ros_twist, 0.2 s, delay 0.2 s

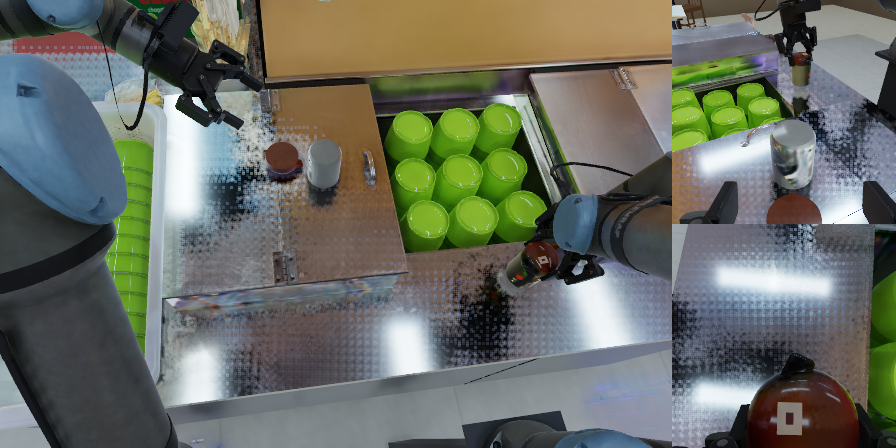R 335 -444 95, -5 34 -94, 99 13 -1, 65. L 613 57 243, -38 -81 -44, -91 42 0, 81. Camera 91 22 855, 42 -12 -90, -13 -99 7

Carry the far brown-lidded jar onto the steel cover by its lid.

right_twist: {linear: {x: 0.051, y: 0.258, z: 0.090}, angular: {x: 0.00, y: 0.00, z: -0.52}}
right_gripper: {position: 0.024}
left_twist: {linear: {x: 0.000, y: 0.000, z: 0.000}, angular: {x: 0.00, y: 0.00, z: 0.00}}
left_gripper: {position: 0.082}
